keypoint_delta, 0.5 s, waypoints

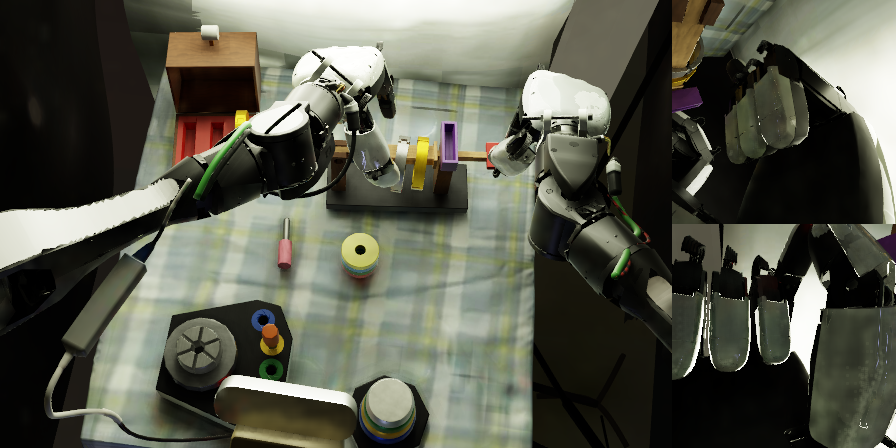R 195 906 531, -64 67 38, -52 -1 -85, 0, tips 42 83 63, 45 58 67, 27 75 4, 41 71 -10, 53 70 -27. L 55 903 538, 61 78 -12, 4 12 99, 77, tips 14 -123 84, 15 -21 86, 19 -74 17, 37 -73 8, 51 -74 -6. Camera 1016, 0 90 43, 100 0 0

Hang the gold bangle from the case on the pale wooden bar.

R500500500t500500500i500501500 L429484500494494531501513517t500500500r500500500
